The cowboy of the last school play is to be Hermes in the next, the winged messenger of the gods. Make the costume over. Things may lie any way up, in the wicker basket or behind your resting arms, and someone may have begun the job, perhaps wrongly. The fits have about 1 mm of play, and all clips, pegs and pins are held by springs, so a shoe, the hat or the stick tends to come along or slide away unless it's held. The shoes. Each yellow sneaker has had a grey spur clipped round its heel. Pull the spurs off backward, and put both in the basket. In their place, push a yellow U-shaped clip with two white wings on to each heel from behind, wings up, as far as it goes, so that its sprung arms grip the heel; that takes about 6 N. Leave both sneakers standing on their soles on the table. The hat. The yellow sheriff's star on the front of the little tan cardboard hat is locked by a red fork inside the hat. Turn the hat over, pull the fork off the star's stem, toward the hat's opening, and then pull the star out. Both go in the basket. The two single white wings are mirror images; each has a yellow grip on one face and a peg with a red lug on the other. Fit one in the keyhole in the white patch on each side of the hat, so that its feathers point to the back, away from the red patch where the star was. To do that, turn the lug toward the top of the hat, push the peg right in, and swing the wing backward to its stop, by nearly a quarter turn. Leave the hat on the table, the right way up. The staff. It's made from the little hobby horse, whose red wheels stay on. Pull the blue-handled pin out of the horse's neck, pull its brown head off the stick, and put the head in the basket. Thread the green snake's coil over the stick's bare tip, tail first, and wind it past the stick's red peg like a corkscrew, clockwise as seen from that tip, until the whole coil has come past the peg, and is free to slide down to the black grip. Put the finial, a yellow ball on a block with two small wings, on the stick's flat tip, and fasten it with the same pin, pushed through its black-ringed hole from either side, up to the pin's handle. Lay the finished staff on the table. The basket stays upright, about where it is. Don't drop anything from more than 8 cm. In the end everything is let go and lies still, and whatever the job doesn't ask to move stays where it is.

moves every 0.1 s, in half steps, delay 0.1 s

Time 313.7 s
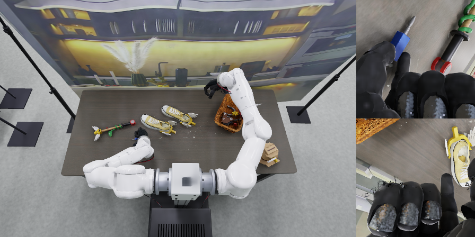C562 R558761430464577447516449415027e604722349 L437834386468595494478499598010e404752305

L500506496
L499506494
L499506494
L499506494
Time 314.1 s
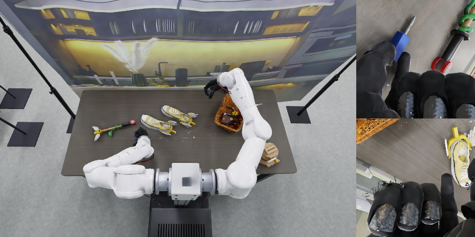C562 R558761430464577447516449415027e604722349 L437834386468595494478499598010e403752304

L499506494
L499506494
L500504496
L497468495499498498493
L493432495501498497493
L475428508516492488493
L457448514526484480493
L444468507525480479493
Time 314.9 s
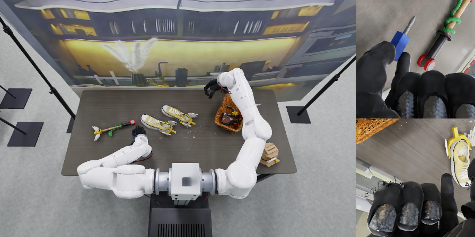C562 R558761430464577447516449415027e604722349 L433824386475597498473495596010e399746302

L445470509526482478493
L445472509526482478493
L441474507525480479493
L442474508525480479493e490488455
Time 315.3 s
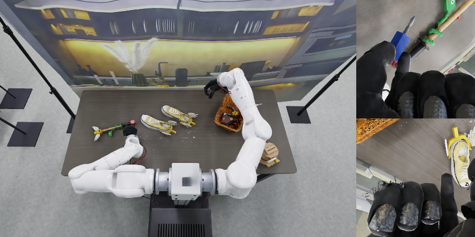C562 R558761430464577447516449415027e604722349 L423819387491599513458484589010e394740295

L442474508525482479493e495494452
L441478507526480478493
L439480506525480479493
L440482508525480479493
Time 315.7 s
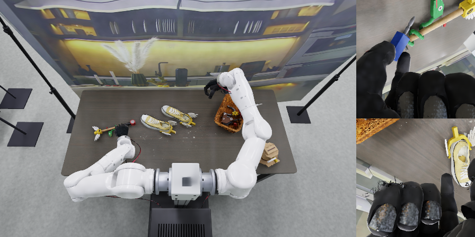C562 R558761430464577447516449415027e604722349 L412814389505595531443478579010e393739286

L442484508526480478493
L443488506525480479493e521532453
L441488507525480479493e528538453
L440488508526480478493
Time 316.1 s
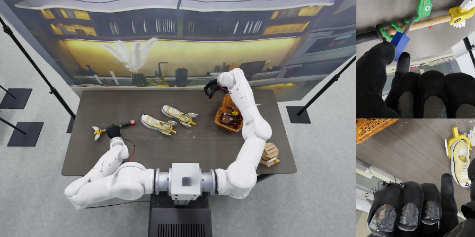C562 R558761430464577447516449415027e604722349 L401812391515586548430475566010e396742279

L440490508526480478493
L440494508525478479493
L440494508525478479493
L441494509526480478493
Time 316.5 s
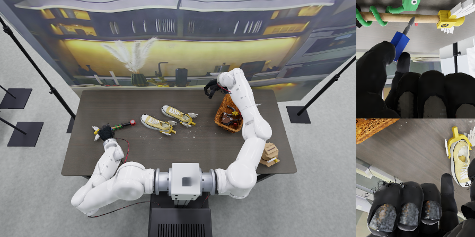C562 R558761430464577447516449415027e604722349 L390811392520573565417478551010e402750273

L442494511528480477493
L442498511526480478493
L442498511526480478493
L462496506515488486493
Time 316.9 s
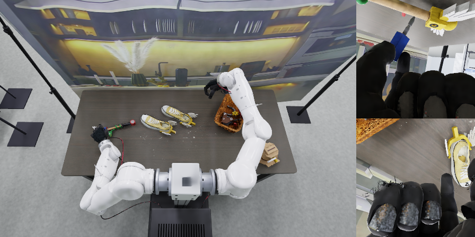C562 R558761430464577447516449415027e604722349 L379811394522556580408485536010e408757273

L468496505513488490493
L466494509518488487493
L465498507517488485493
L475496505509492492493
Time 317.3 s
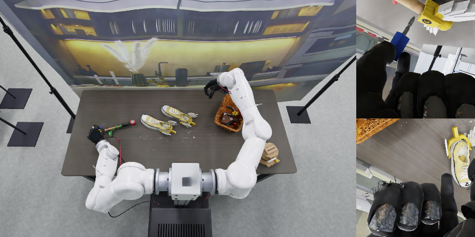C562 R558761430464577447516449415027e604722349 L373811395520545587404491527010e412762275

L480494505509492495493
L480494505509492492493
L481496504508494493493
L481494504509494495493
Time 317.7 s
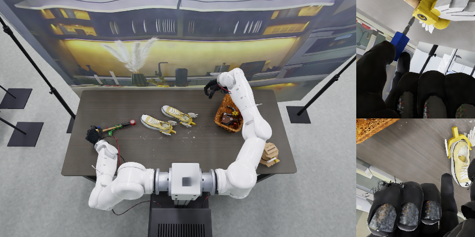C562 R558761430464577447516449415027e604722349 L369812396518539590402495522010e414764277

L481496504509494495493
L481496504508494493493
L484494505508494493493
L490494503505498497493
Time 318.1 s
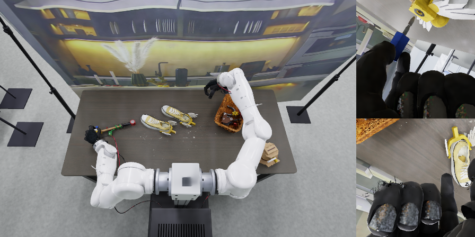C562 R558761430464577447516449415027e604722349 L366812396516534593402499518010e415765278

L497494502
L497494502
L497494502
L498494501
L498496501
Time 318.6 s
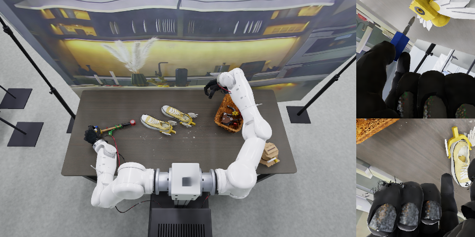C562 R558761430464577447516449415027e604722349 L366812396516532593402499517010e416765279

hold
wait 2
L498504497502502499493
L497510495502504496493
L495510496
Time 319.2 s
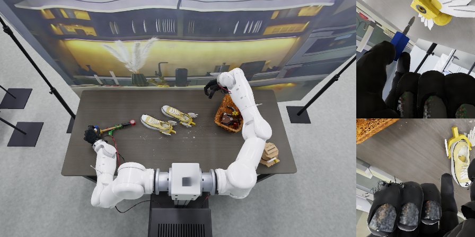C562 R558761430464577447516449415027e604722349 L365811396517531593402500519010e416765279

L498514497
L500514500
L503516501
L504516500
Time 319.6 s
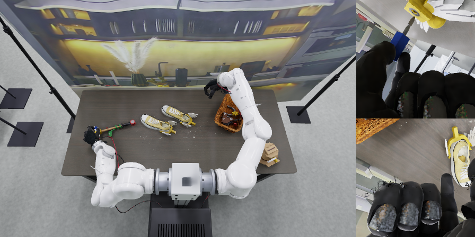C562 R558761430464577447516449415027e604722349 L364813396518531594402500519010e416765280

L504518500
L504518500
L504518500
L504518500
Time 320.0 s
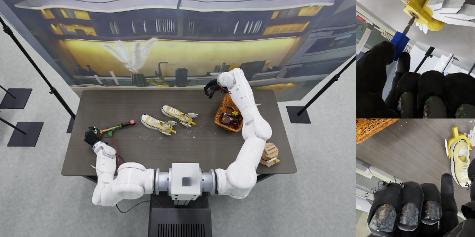C562 R558761430464577447516449415027e604722349 L364816396518530594402500519010e417766281

L504518500
L506520499
L506522499
L505524497
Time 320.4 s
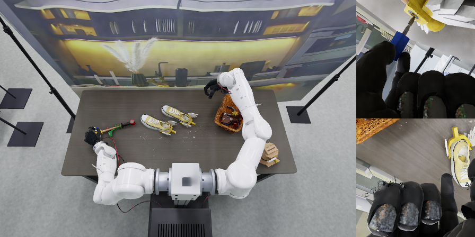C562 R558761430464577447516449415027e604722349 L364817396518529594402499519010e417767283

L500500500500500500493
L500500500
hold
hold
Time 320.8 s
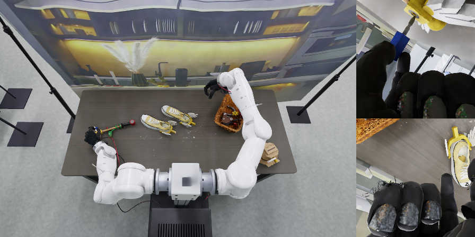C562 R558761430464577447516449415027e604722349 L364817397518529594402499519010e417767283

L502504499
L502504499
L500494500
L500484500
L500474500
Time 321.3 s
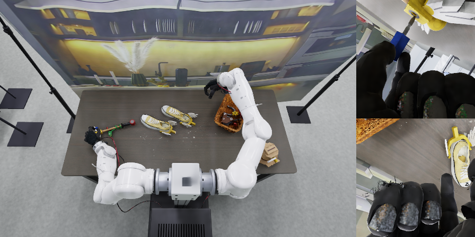C562 R558761430464577447516449415027e604722349 L364816397518529594402499519010e417766283

L499472498
L499484498
L500494500
hold
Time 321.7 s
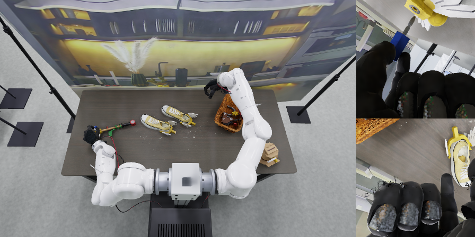C562 R558761430464577447516449415027e604722349 L364813397518529594402499519010e416765281

hold
L503504501499500498493
L504510500496500498493
L503508501
L504508502496500498493
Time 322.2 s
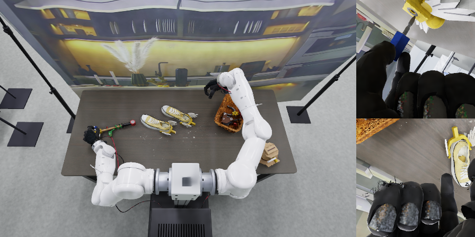C562 R558761430464577447516449415027e604722349 L364814396518531593402500519010e416765281

L505512501494498497493
L505508501
L506508503
L506514503
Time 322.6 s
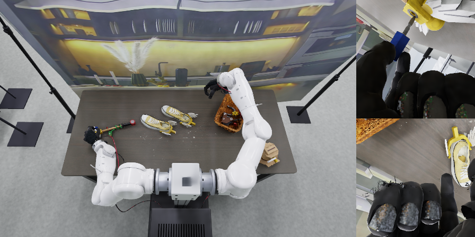C562 R558761430464577447516449415027e604722349 L364815397517533593402502517010e416766281

L507516500
L505514501
L506516503
L506516503
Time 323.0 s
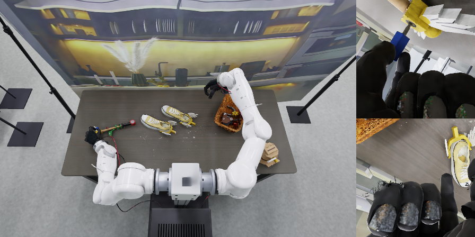C562 R558761430464577447516449415027e604722349 L365818397517533593402503517010e417766282

L502510496
L499504491
L497504495
L491502501
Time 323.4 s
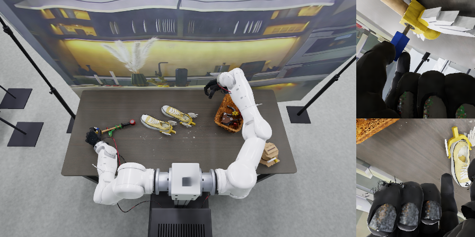C562 R558761430464577447516449415027e604722349 L365820396518533593402503518010e417767283

L493500509
L500500512
L509502507
L513504499
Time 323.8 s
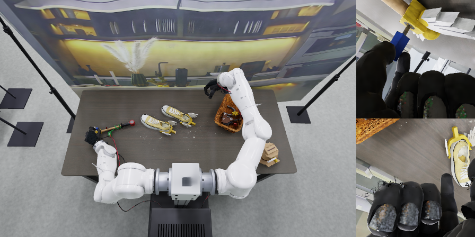C562 R558761430464577447516449415027e604722349 L364820397517533593402502517010e417767284

L512504493
L506504490
L497504495
L489502502
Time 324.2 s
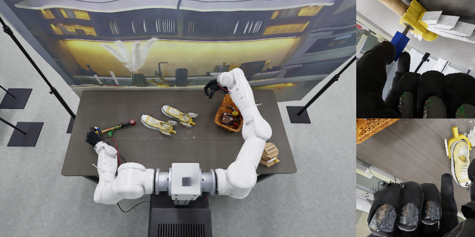C562 R558761430464577447516449415027e604722349 L365820396518533593402503518010e417767283

L492500507
L499500510
L505504504
L507508496
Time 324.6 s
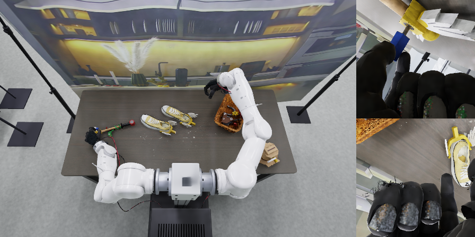C562 R558761430464577447516449415027e604722349 L364820397517533593402503517010e417767285

L509514495
L508518498
L504516500
L503514501
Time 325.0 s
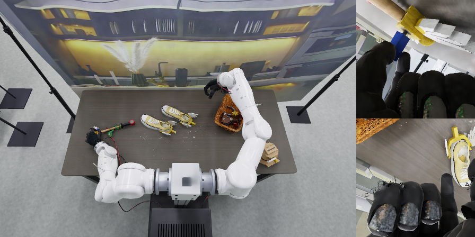C562 R558761430464577447516449415027e604722349 L364823396517533593402503517010e418767285

L504516500
L504516500
L505520497
L500500500500500500493
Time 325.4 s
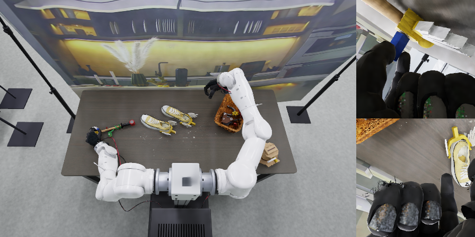C562 R558761430464577447516449415027e604722349 L364823397517532593402502518010e419768287

L500500500
hold
hold
hold
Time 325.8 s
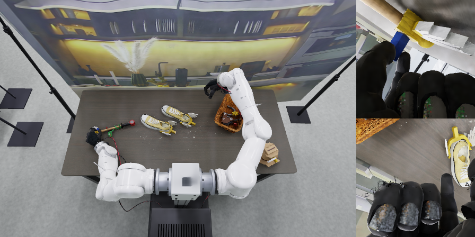C562 R558761430464577447516449415027e604722349 L364823397517532593402502517010e419768287

L500502500500500500525
L500502500500500500525
L502502499500500500516
hold
hold
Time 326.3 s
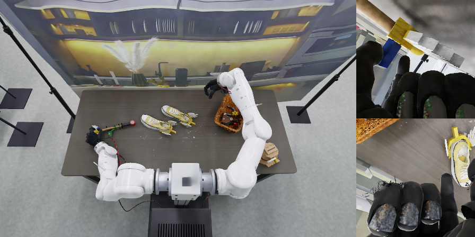C562 R558761430464577447516449415027e604722349 L364824397517532593402502517028e419768287

hold
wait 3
L495490473
L488482444
L484488454
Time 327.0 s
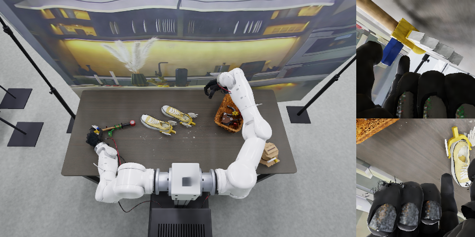C562 R558761430464577447516449415028e604721349 L364822394518531593402502518028e418767284

R510468513 L487472459
R520436526 L489452453
R511410523502500503522 L487430466501500502520
R503404510502500503522 L494418485500500500520
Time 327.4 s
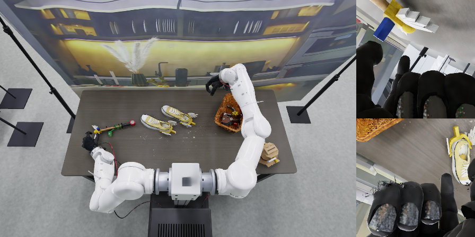C562 R560754432465577446516449416033e602717351 L362816385517532593402502517033e415763273

R499442503501500502509 L497442499501500502509
R499478503 L497478499
L496500498
hold
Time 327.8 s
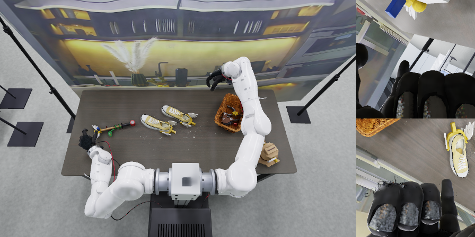C562 R560744433464577447517449415048e600712352 L362807384517531593402501518048e413760267

hold
hold
hold
hold
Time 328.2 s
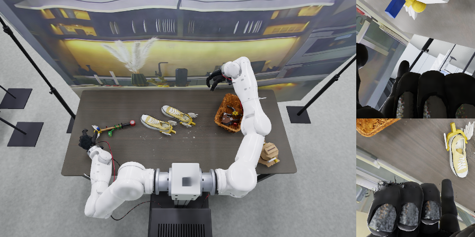C562 R560744433464576447517449416048e600712353 L362807384517532593402501518048e413760267

hold
hold
hold
hold
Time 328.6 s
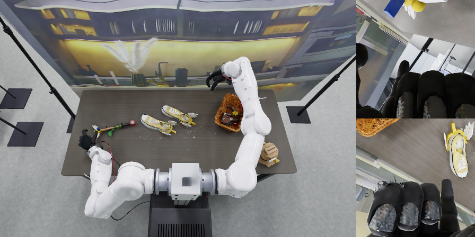C562 R560744433464576447517449416048e600712353 L362807384517532593402501517048e413760267

hold
hold
hold
hold
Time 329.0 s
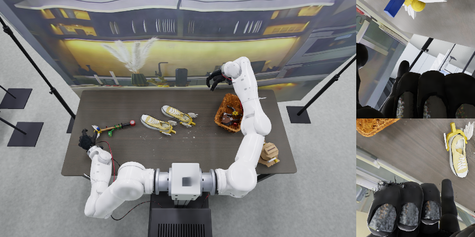C562 R560744433464576447517449416048e600712353 L362807384517532593402501517048e413760267

done
